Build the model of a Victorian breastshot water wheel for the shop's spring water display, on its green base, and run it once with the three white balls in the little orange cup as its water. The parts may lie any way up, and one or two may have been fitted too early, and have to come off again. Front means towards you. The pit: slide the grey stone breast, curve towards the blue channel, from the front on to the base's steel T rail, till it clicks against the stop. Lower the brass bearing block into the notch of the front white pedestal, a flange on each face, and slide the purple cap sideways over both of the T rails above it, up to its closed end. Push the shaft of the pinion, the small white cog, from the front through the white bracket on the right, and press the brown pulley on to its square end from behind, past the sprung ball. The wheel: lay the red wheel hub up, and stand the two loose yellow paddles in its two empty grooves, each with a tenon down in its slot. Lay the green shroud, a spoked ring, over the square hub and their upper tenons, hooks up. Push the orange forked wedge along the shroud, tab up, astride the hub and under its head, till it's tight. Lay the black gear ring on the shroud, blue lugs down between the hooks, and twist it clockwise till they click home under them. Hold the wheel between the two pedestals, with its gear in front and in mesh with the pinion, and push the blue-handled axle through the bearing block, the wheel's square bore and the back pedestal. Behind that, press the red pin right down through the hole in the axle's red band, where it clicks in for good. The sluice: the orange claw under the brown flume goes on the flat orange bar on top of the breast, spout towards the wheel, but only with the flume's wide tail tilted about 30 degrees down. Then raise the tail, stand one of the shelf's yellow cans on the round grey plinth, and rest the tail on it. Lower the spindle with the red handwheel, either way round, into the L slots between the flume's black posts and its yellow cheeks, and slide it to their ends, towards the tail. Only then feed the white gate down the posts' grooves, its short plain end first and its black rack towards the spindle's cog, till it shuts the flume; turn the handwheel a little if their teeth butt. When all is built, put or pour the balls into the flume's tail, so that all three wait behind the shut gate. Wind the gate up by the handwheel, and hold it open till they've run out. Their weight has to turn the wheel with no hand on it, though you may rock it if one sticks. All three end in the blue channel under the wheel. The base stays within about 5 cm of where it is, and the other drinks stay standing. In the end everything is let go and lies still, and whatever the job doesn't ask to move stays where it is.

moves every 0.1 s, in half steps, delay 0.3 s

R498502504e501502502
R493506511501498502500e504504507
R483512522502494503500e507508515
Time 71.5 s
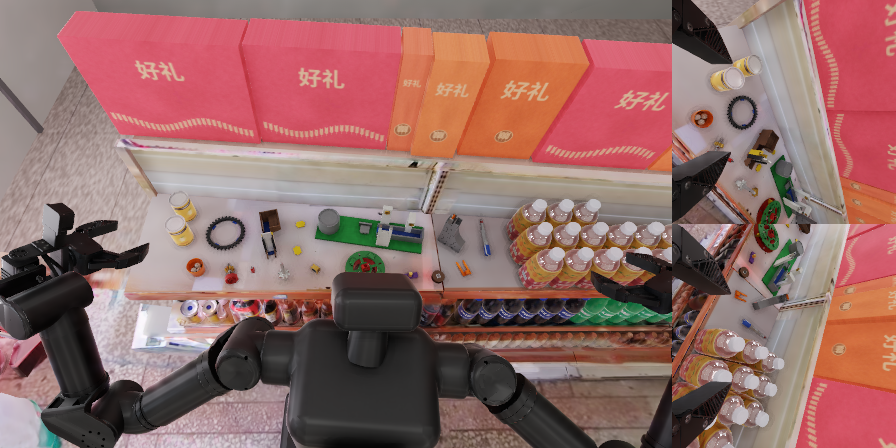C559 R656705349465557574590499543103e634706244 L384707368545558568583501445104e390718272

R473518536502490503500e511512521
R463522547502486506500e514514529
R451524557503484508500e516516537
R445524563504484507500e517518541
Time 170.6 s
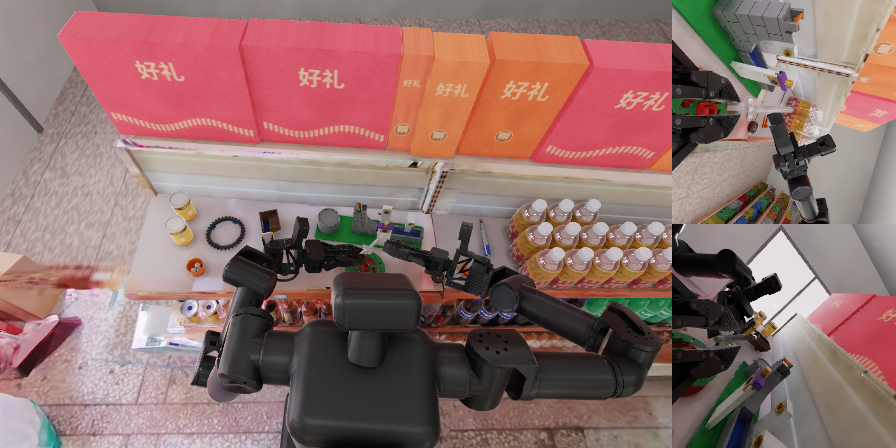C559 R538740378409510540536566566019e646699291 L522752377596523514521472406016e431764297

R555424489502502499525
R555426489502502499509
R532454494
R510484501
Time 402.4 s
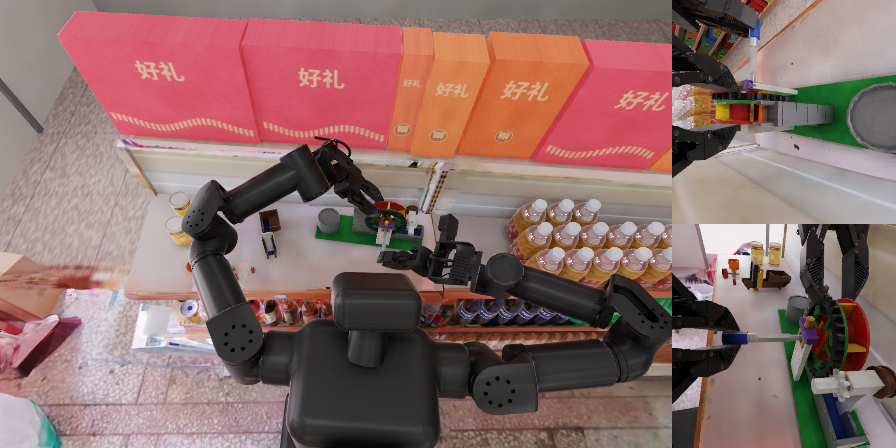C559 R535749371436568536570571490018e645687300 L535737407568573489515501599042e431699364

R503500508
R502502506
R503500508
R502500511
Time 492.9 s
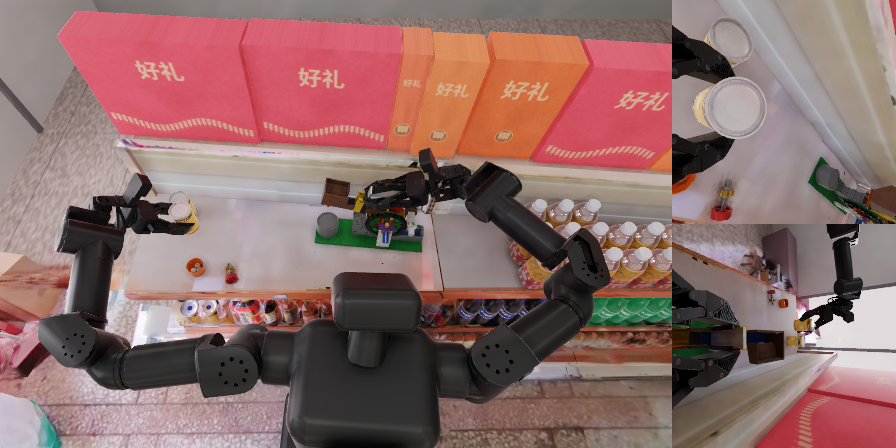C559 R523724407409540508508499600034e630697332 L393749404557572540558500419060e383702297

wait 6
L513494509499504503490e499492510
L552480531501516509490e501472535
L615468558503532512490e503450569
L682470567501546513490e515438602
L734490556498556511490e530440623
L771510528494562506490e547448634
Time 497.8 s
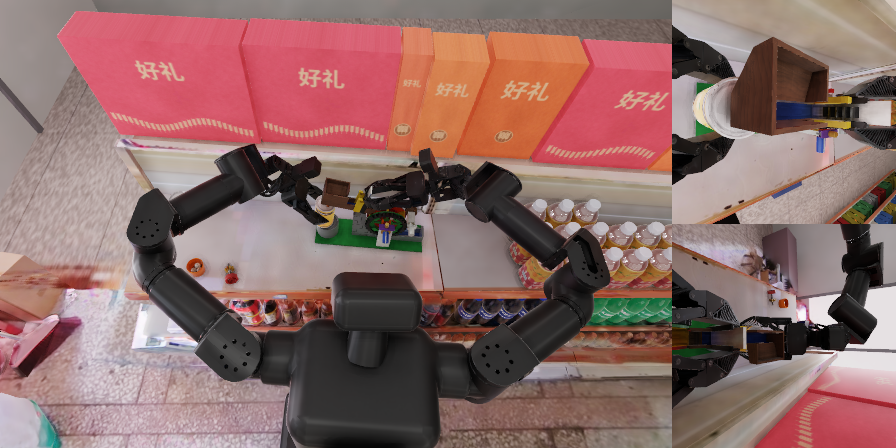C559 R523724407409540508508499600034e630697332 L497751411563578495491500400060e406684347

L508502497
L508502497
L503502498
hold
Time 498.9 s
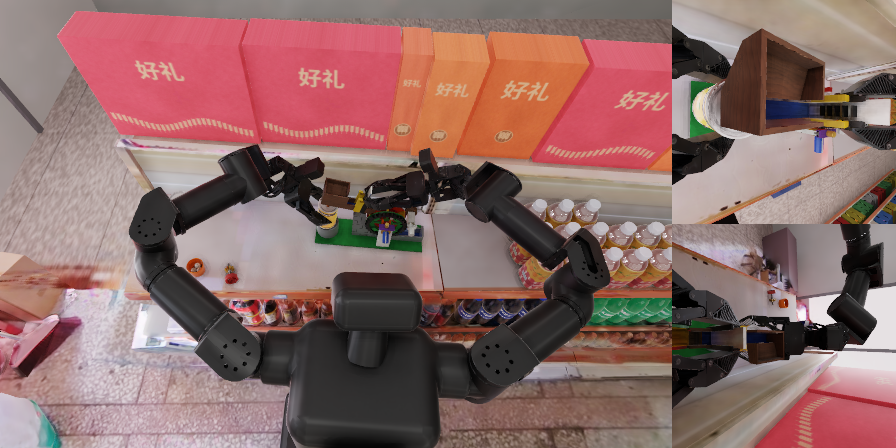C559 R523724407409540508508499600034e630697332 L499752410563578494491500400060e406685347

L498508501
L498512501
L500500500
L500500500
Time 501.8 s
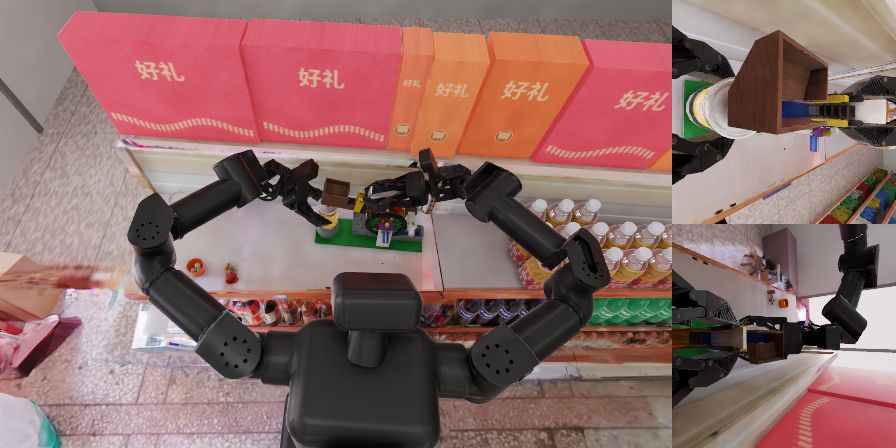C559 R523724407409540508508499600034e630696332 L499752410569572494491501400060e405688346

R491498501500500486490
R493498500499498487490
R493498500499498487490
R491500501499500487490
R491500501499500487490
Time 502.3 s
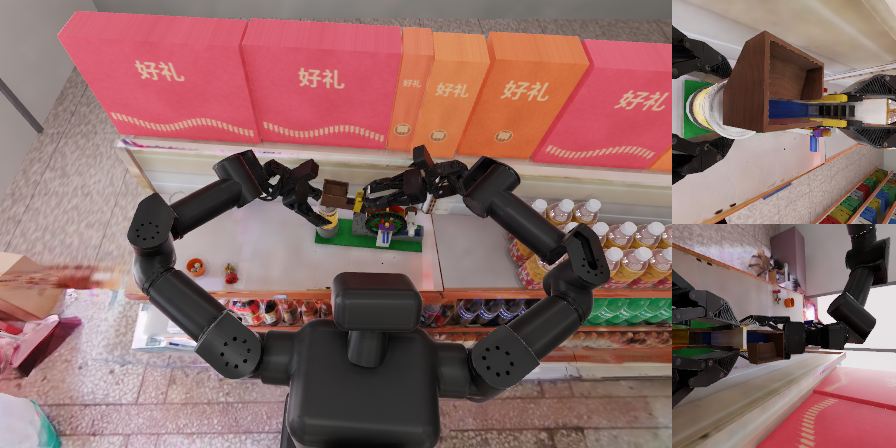C559 R522723408412547508508500600034e629694334 L499752410569572494491501400060e405688346

R500500500500500500490
R500500500500500500490
hold
hold
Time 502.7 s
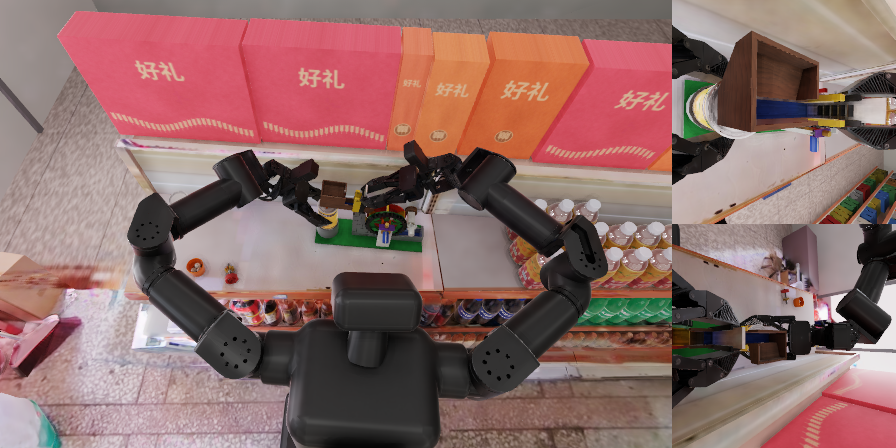C559 R521723408416554507508500600034e626690336 L499752410569572494491501400060e405687346

hold
hold
R500500500500500500514 L500500500500502500518
R500500500500500500512 L500500500500502500518
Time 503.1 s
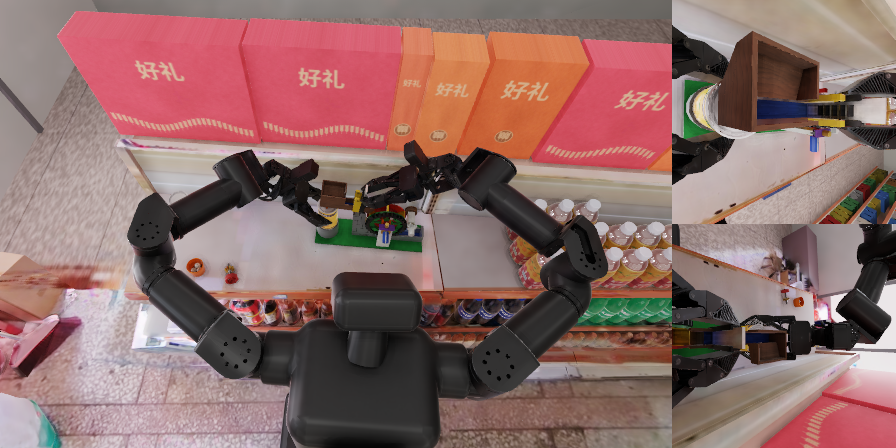C559 R521723408416554507508500600034e626690336 L499752410569572494491501400060e405687346

R498496501500500500510 L498502501500500500515
R498492501 L498502501500500500506
R498490501
R499490503
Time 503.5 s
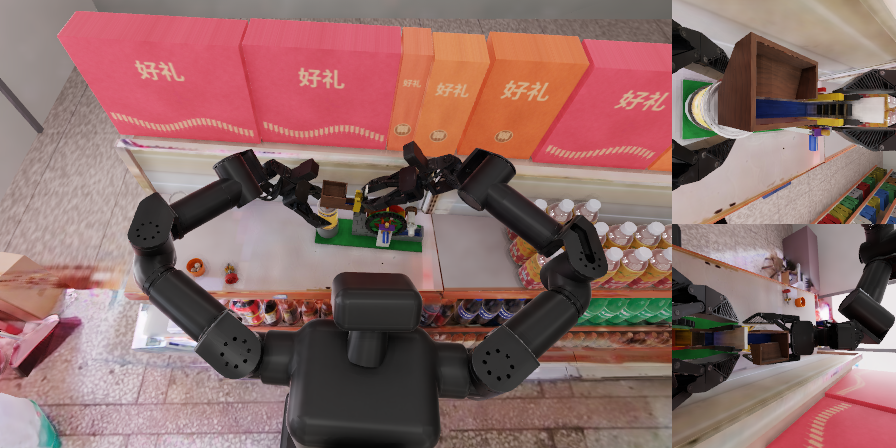C559 R521725408417555507508501600043e626690336 L499752410569572494490501400073e405687346

R499490503
R499490503
R499490503
R499490503
R498490501
R498492501
R500494500
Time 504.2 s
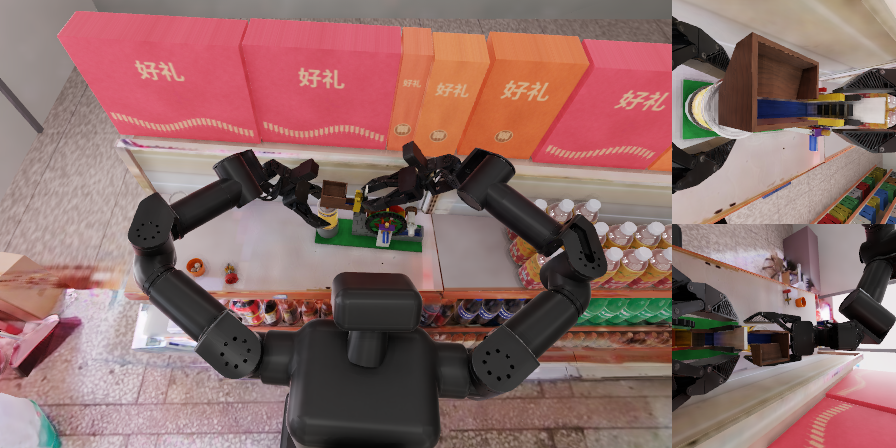C559 R521725408417555506508501600045e626690336 L499752410569572494490501400076e405688346

R500496500
R500496500
R500496500
R500496500
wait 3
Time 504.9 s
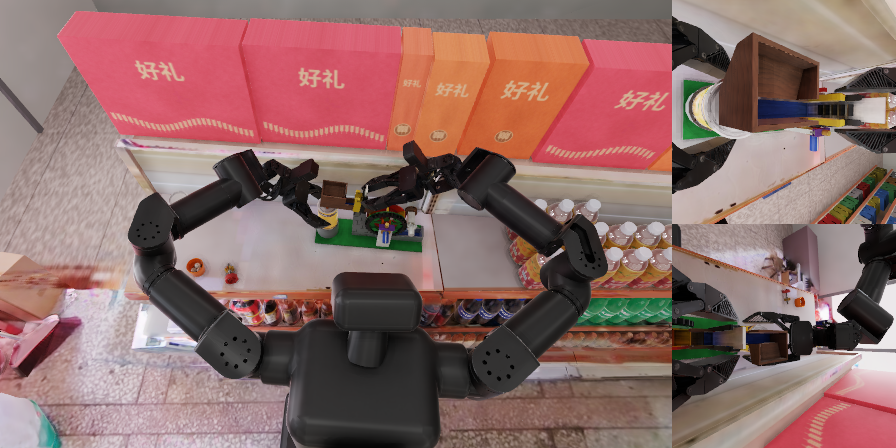C559 R521724408416555507508501600045e626690336 L499752410569572494490501400076e405687346

hold
L473472505e489492486
L423420509e470478464
L410402514503496501500e465474456
L449438516504494500500e478486473
L487480506
hold
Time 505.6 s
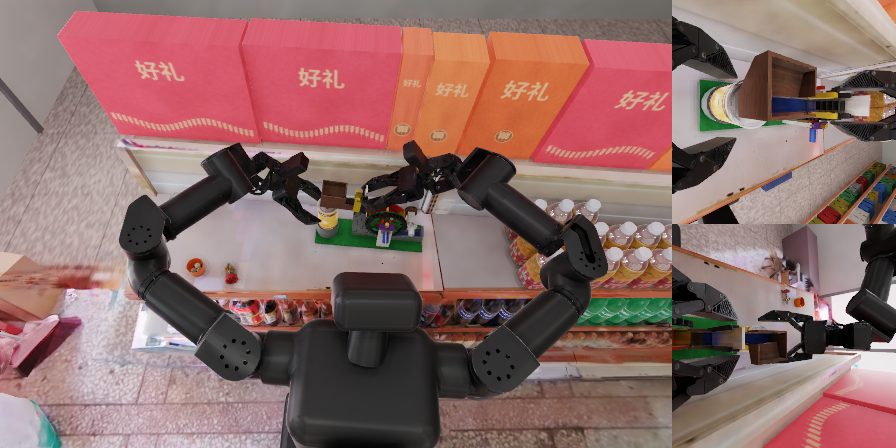C559 R521724408416554507508501600045e626690336 L490744410569572492489499401076e402686343

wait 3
R498464501502500506500
R497430502501500513500
R500446504503500508469
R502484503501500502469
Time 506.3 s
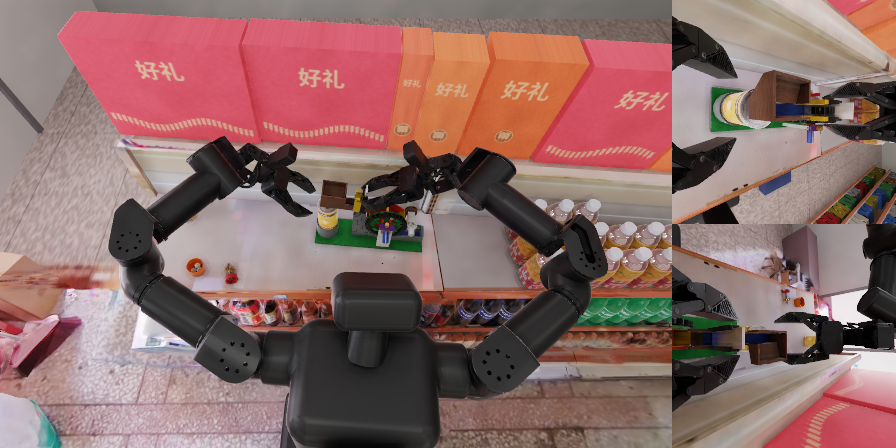C559 R521723407416554507508501600045e626690336 L486739411569572494491501400076e400684340

R501500502500500500477
R501502502500500500490
R501502502500500500490
R501502502500502500490
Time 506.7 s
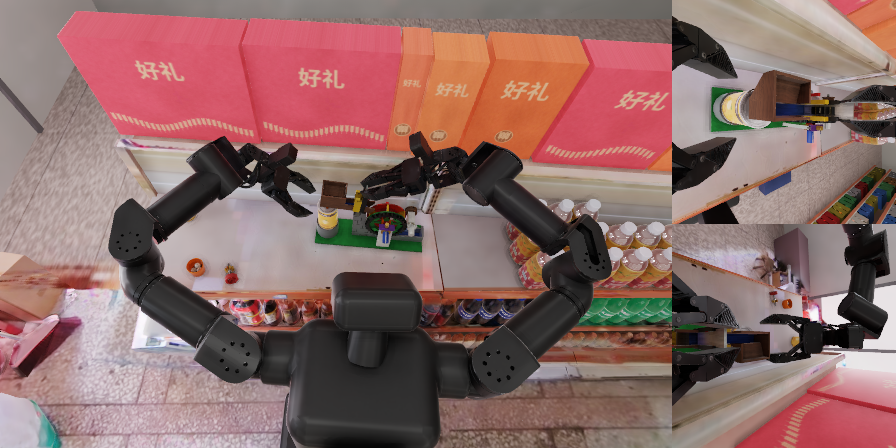C559 R521714408413549507508500600025e627689336 L486739411569572494491501400076e400684340

hold
hold
hold
hold
R500498500
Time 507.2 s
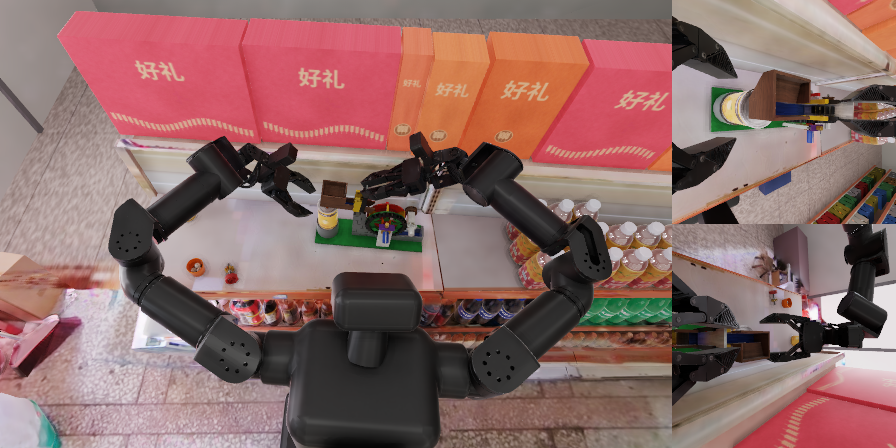C559 R521714408413549508509500600025e627689335 L486739411569572494491501400076e400684340

R502494499
R502492499
R500490500
R500488500
R500488500
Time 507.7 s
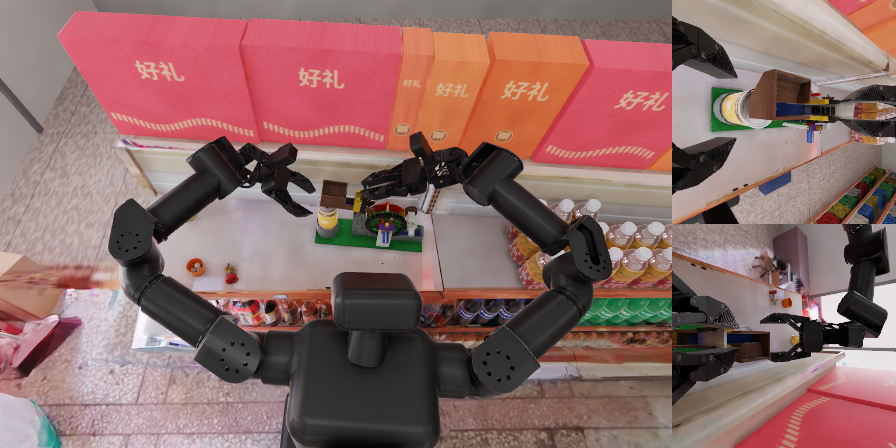C559 R521714408413549508509500600025e627689335 L486739411569572494491501400076e400684340

R501488502
R501488502
R500488500
R498488501
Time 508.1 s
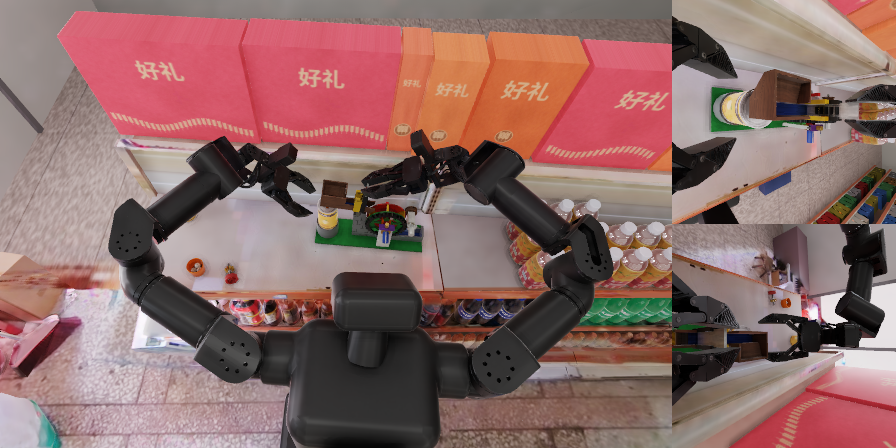C559 R521713408413549508509500600025e627688335 L486739411569572494491501400076e400684340

R498488501
R500488500
R500492500
R500496500
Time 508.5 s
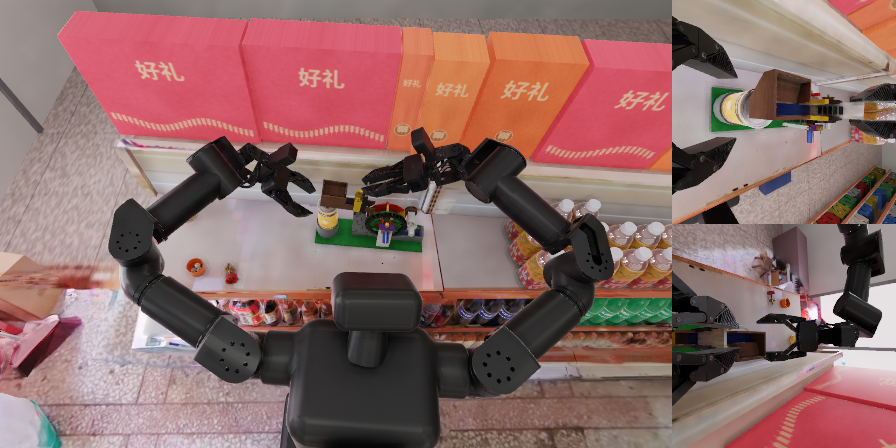C559 R521711408413549508509500600025e627687335 L486739411569572494491501400076e400684340

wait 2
R501484502
R503470501
R501464502
R501464502
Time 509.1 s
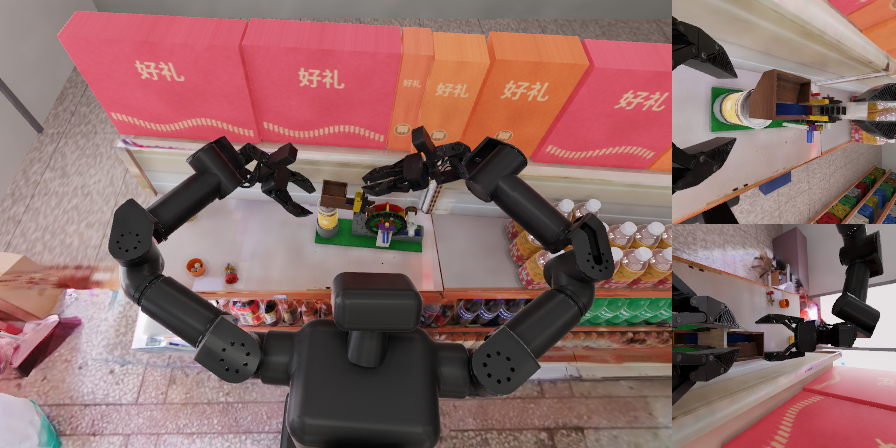C559 R521710408413549508509500600025e627686335 L486739411569572494491501400076e400684340

R503464501
R503464501
R501464502
R500466500
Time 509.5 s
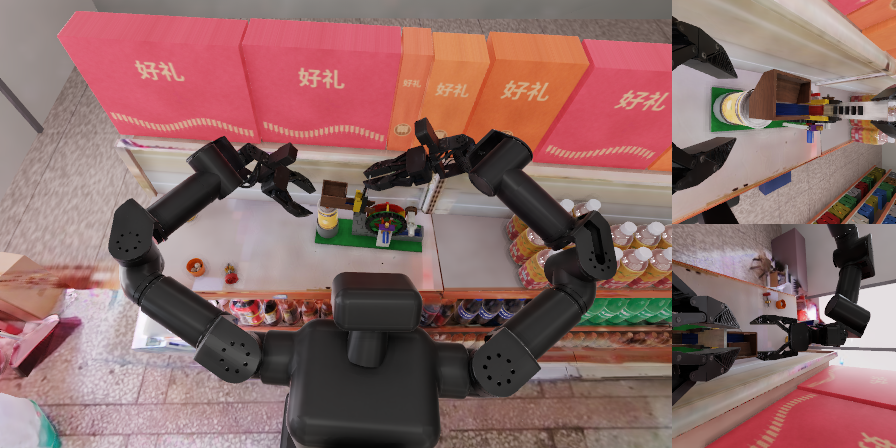C559 R522703408413549507509501600025e626684336 L486739411569572494491501400076e400684340

R502464499
R503464501
R501478502
R498492501
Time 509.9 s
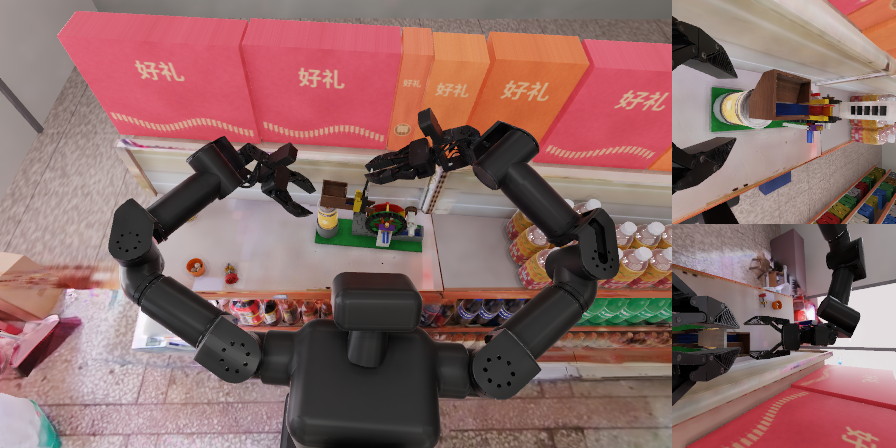C559 R522696408413549508509500600025e625681336 L486739411569572494491501400076e400684340

hold
hold
R525500498e511506491
R574500494e530514469
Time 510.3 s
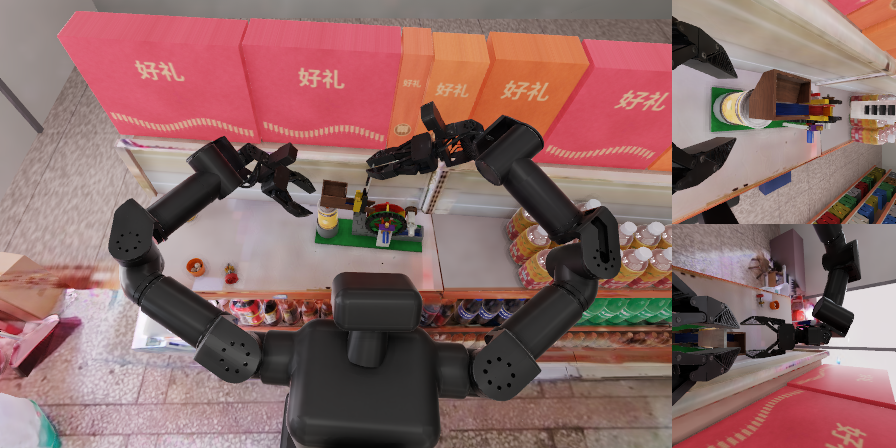C559 R523693408413549508509500600025e625679335 L486739411569572494491501400076e400684340

R589500496e538516462
R548500501e521510477
R509502499
hold
hold
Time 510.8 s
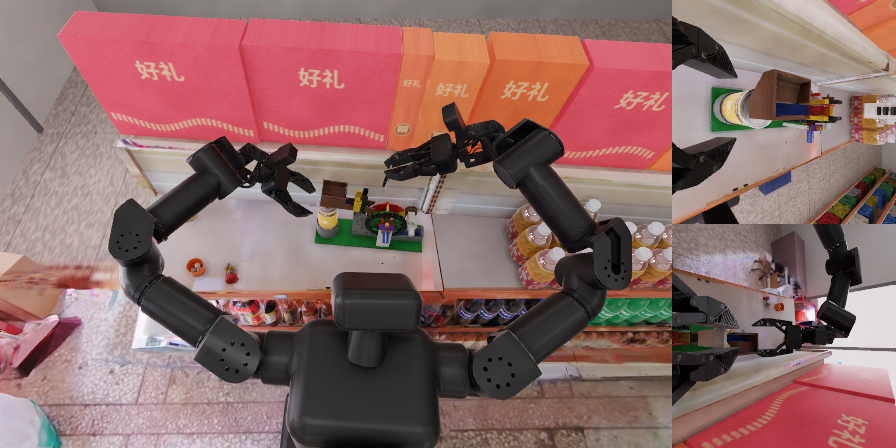C559 R535692407413549508509500600025e629681331 L486739411569572494491501400076e400684340

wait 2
L496502498502504499500e496506498
L485504488508512495500e486518485
L465510475514520491500e475532471
L445520461515524493500e467540459
L433530454515524498500e468538454
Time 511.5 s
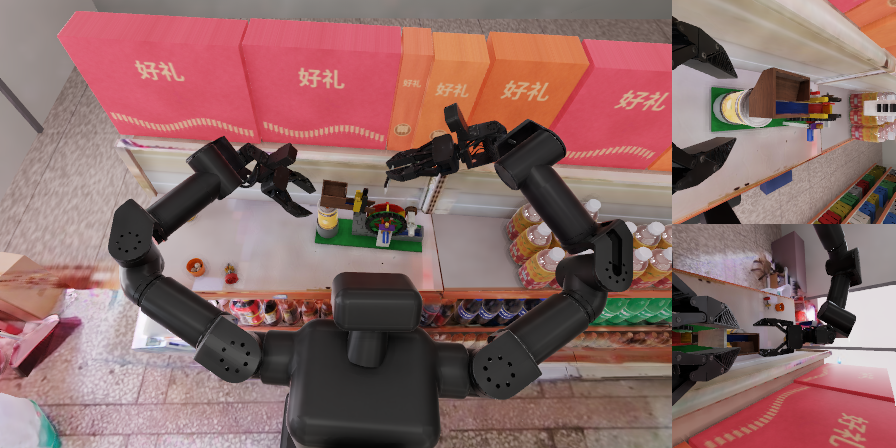C559 R535693407413549508509500600025e630681331 L486738410569572494488503401076e399685339

L436532455513522501500e473530458
L456524468506514501500e484520470
L481512486e493508488
L495506496
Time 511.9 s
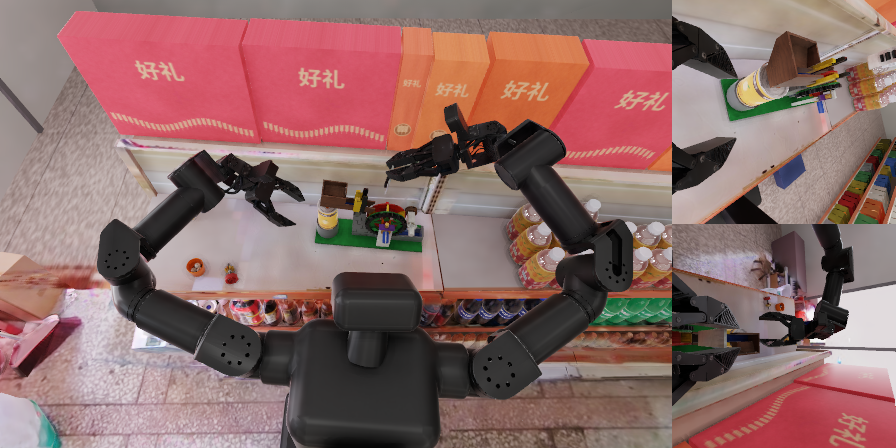C559 R535693407413549508509500600025e630681331 L475742403570571490470515406076e394691332

hold
hold
hold
L497502495503502501500e497502495
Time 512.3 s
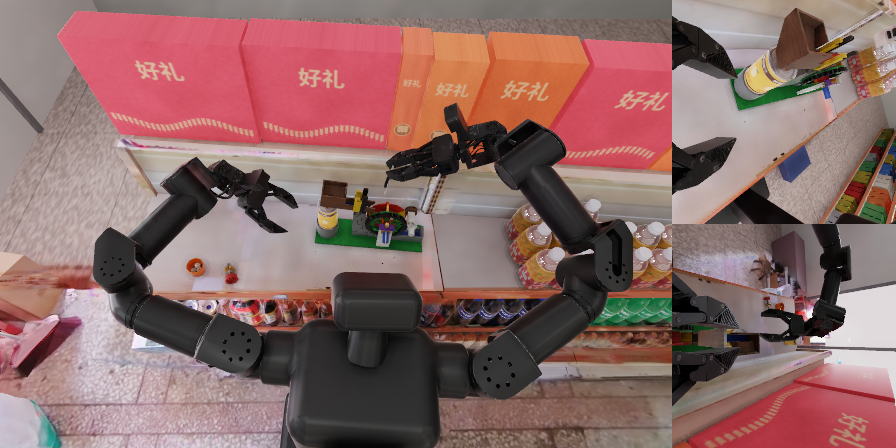C559 R535693407413549508509500600025e630681331 L471744400569571488466516407076e392694329

L486506478509512504500e493506485
L471514457515526509500e487512475
L452526438520536513500e483516466
L433536424523542521500e481516455
L409546416524546530500e479510447
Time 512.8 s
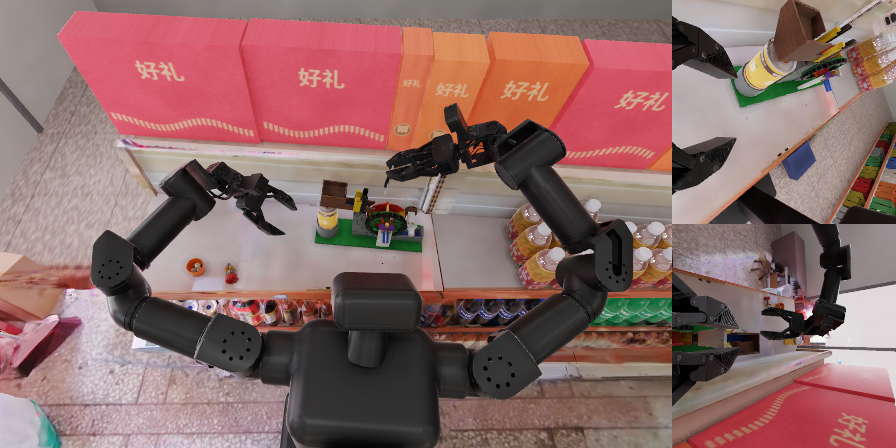C559 R535693407413549508509500600025e630681331 L469744397566574487459521411076e391694327

L394550415522548536500e479504445
L379550420521548541500e482498445
L376540431518544543500e485492450
L385528445514538541500e489490457
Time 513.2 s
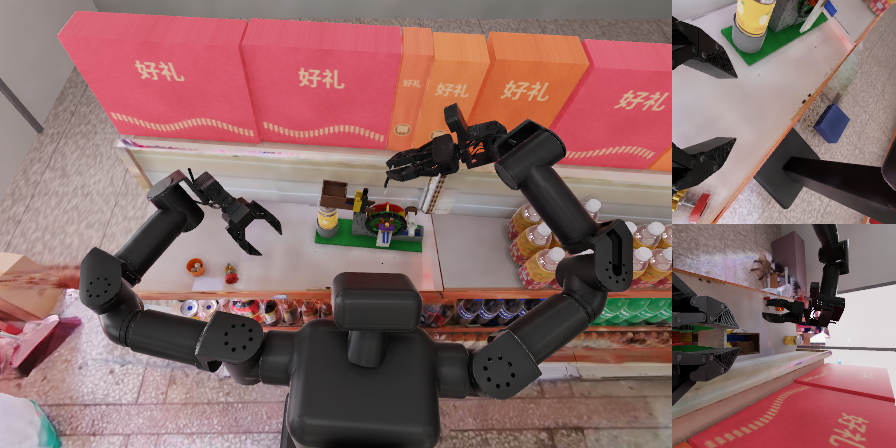C559 R535693407413549508509500600025e630681331 L453752381546587482428524434076e387696319

L410516462510530534500e492490469
L444506479506516520500e495492482
L480502491503506508500e497494492
L493502497
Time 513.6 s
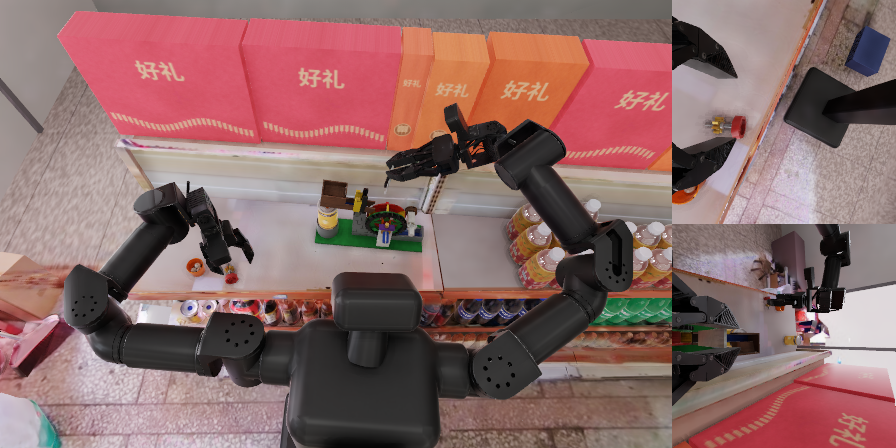C559 R535693407413549508509500600025e630681331 L429759368512598485407505463076e385695310

hold
hold
hold
hold
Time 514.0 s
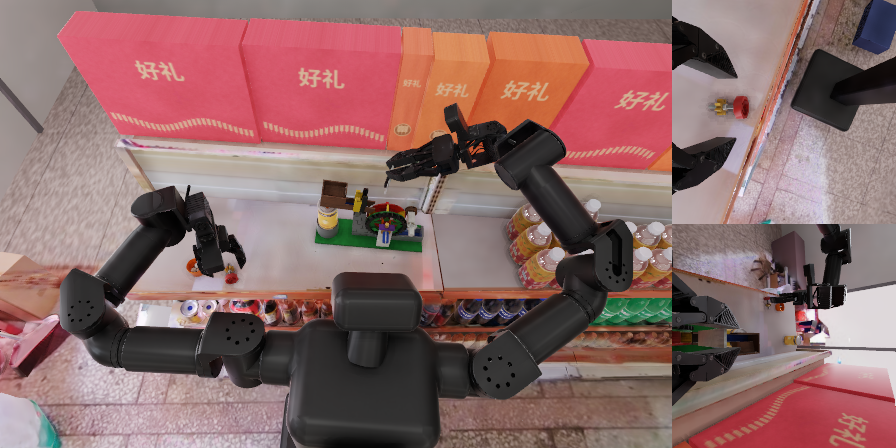C559 R535693407413549508509500600025e630681331 L424760367505599486405500468076e384694307

L500510500500500500477
L503518501500500500477
L504520500500500500483
L504518500500502500494
L503516498
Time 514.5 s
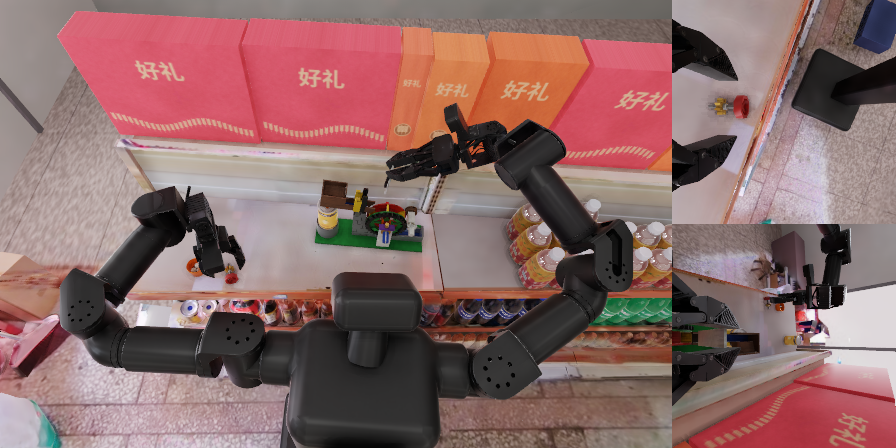C559 R535693407413549508509500600025e630681331 L424761367505599487405500468065e384694307

L503510498
L503510498
L503512498
L503512498
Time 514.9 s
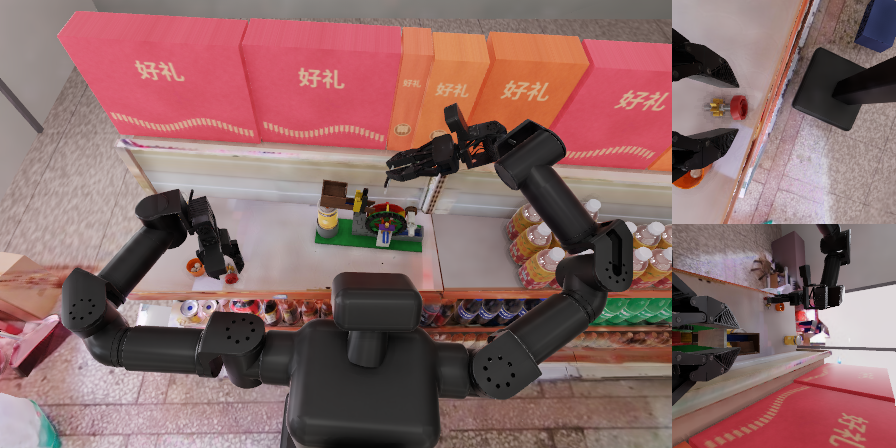C559 R535693407413549508509500600025e630681331 L425764367504599487405500468054e384695308

L503512498
L503512498
L502510496
L502508496
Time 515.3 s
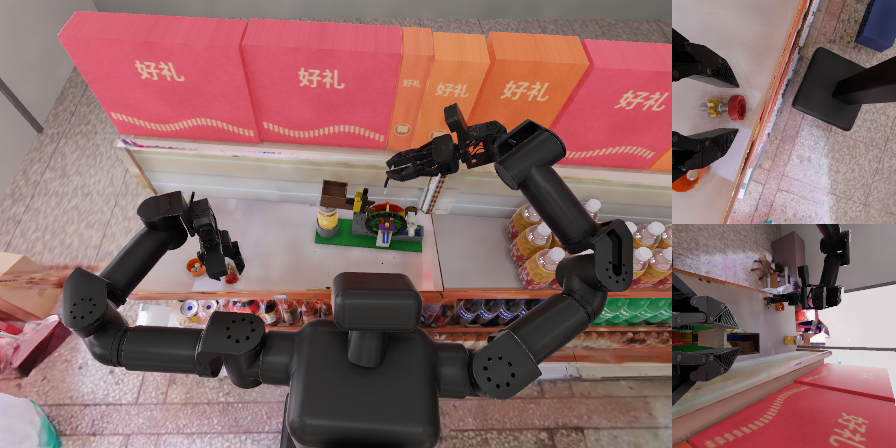C559 R535693407413549508509500600025e630681331 L425766367504599487405500468054e384695308

L502508499
L502508499
L502508499
L502508496
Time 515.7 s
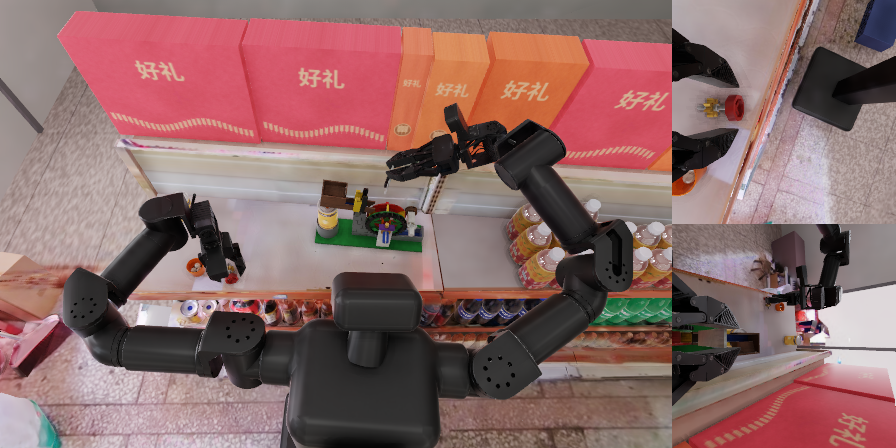C559 R535693407413549508509500600025e630681331 L425768366504599487405500468054e384695308

L502508496
L501506497
L502506499
L502508499
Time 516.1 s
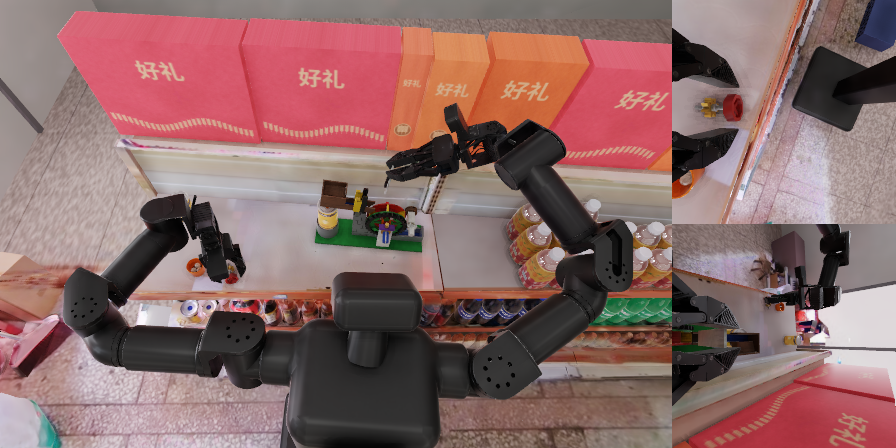C559 R535693407413549508509500600025e630681331 L425769366505599487405500468054e384695308

L501508497
L501508497
L502504499500500500472
L502502499498500501472
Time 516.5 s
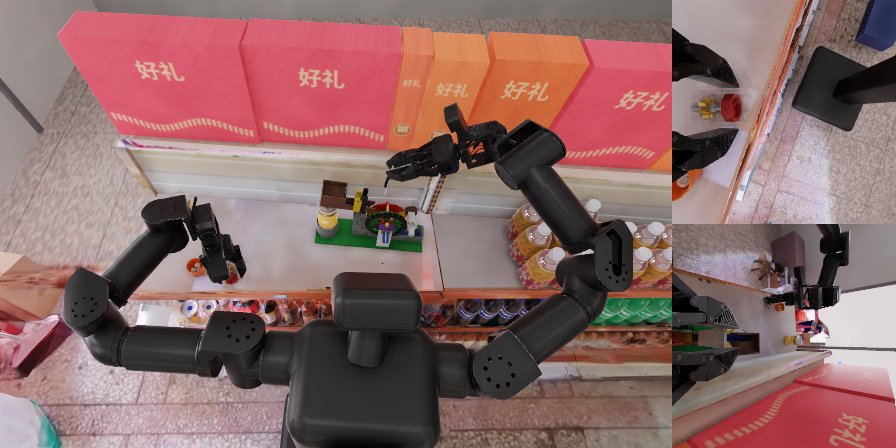C559 R535693407413549508509500600025e630681331 L425770366504599487405500468054e384695308

L502502499500500500479
L503502498499500498490
L502502499499500498490
L502500499500500500490
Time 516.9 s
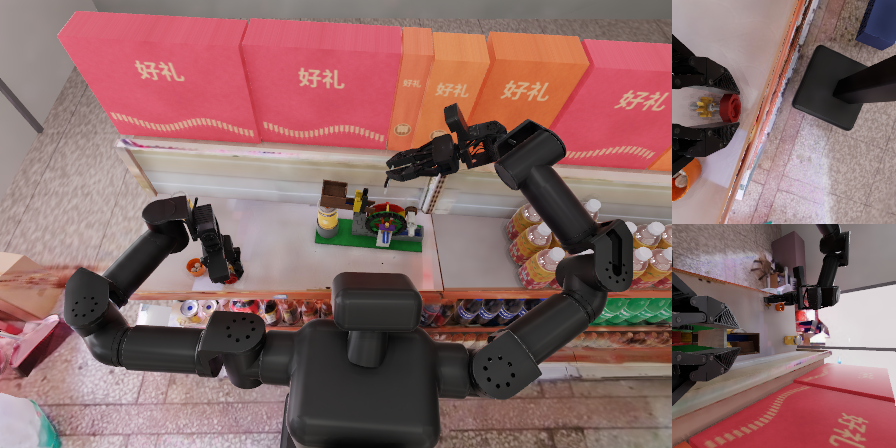C559 R535693407413549508509500600025e630681331 L425771366504599487405500468037e384696308

hold
hold
hold
hold
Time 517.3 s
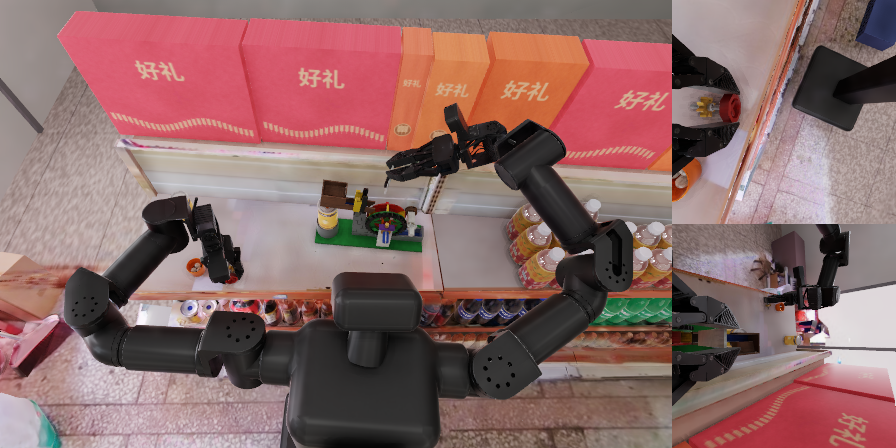C559 R535693407413549508509500600025e630681331 L425771366504599487405500468037e384696308

L499480498
L500458500
L504466502
L504486502
L503496501
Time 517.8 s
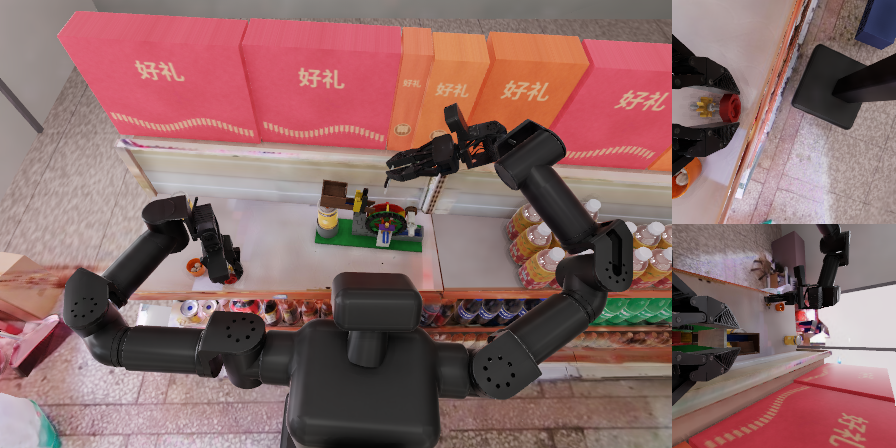C559 R535693407413549508509500600025e630681331 L425769365504599486405499468037e384695308

L503496501
L503496501
L503496501
L503496501
L503496501
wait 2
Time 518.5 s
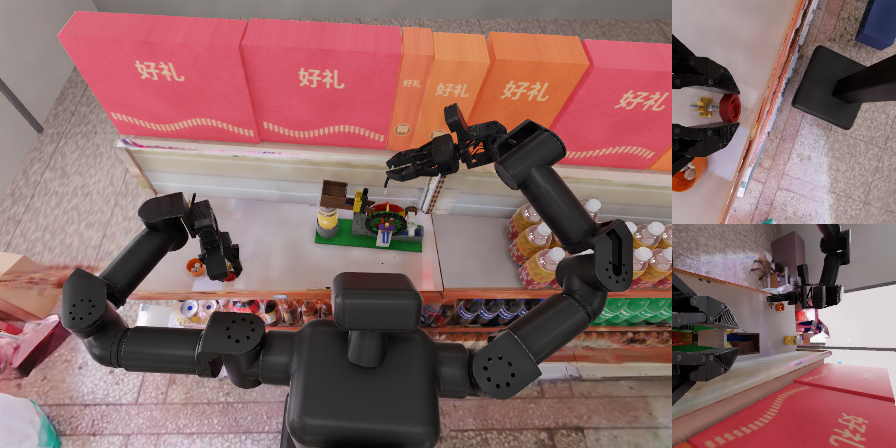C559 R535693407413549508509500600025e630681331 L425766366504599487405499468037e384695307

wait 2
L536486520504502491490e503504517
L628444561514508470490e514508555
L734384594525518449490e530506600
L794326579528530440490e548490628
